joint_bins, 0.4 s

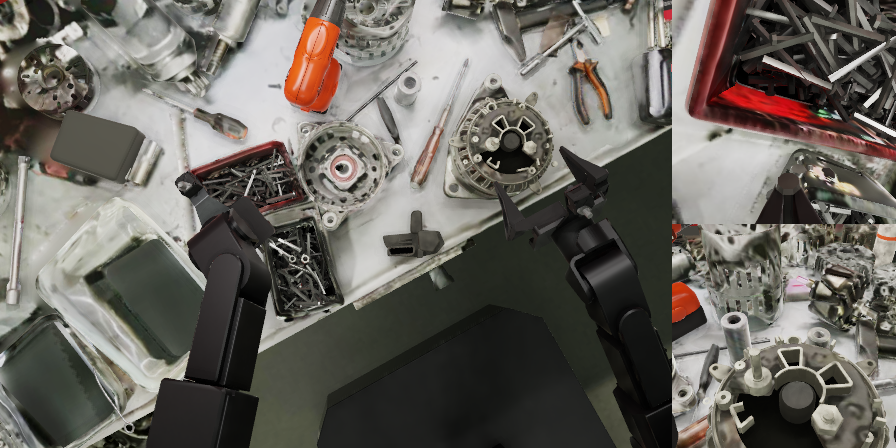R joints 1 4 -2 -114 -4 -1 42, 448 -227 187, 95 -1 -32, -1 -100 0, 99. L joints 66 -22 -83 61 96 44 -58, 578 163 97, 13 -12 -98, 17 -98 14, 4. Camera 455 74 1212, 6 -3 -100, -48 -88 0

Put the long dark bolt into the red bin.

128 128 128 128 128 128 128 252 128 158 136 68 129 105 142 0
